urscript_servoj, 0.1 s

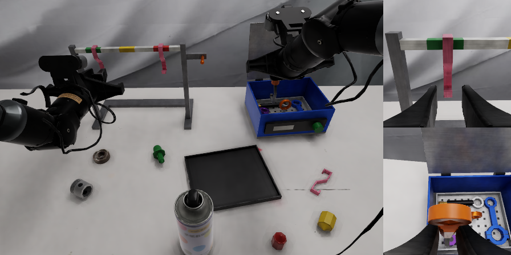R joints 17 108 -85 -24 31 31, 513 -184 175, 68 2 -74, 3 -100 0, 16. L joints -11 119 -58 -11 -49 6, 541 233 176, 100 -3 -8, -3 -100 0, 25. Camera 16 -12 480, 73 4 -68, 1 -100 -5
servoj([0.3010, 1.8866, -1.4919, -0.4121, 0.5404, 0.5463]) # right
rq_move(215) # right
servoj([-0.1983, 2.0687, -1.0107, -0.1835, -0.8633, 0.1083]) # left
rq_move(192) # left

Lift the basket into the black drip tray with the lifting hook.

servoj([0.1871, 1.8587, -1.4611, -0.2274, 0.4925, 0.2952]) # right
rq_move(255) # right
rq_move(190) # left
